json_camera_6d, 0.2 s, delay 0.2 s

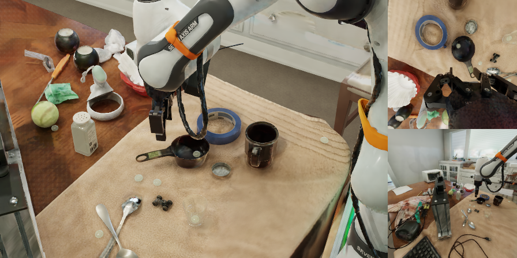R -67 -3 1462, 3 73 68, -16 67 -72, 68. Camera 1084, 0 -73 -68
{"arm": {"position": [-0.067, -0.003, 1.462], "rotation": [0.986, 0.090, -0.142, -0.165, 0.672, -0.722], "gripper": 0.068}}

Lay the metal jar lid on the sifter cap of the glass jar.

{"arm": {"position": [0.051, 0.045, 1.437], "rotation": [1.000, 0.007, -0.016, -0.017, 0.682, -0.731], "gripper": 0.067}}
